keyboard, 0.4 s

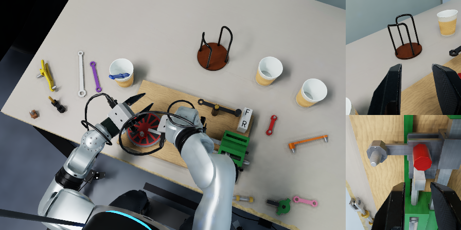R 65 868 222, 19 98 -7, 33 0 94, 22. L -70 786 313, 74 9 66, 63 25 -74, 29. Camera 944, 0 94 33, 100 0 0

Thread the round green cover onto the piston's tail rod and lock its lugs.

R> d27 r20 s24 i13 z9
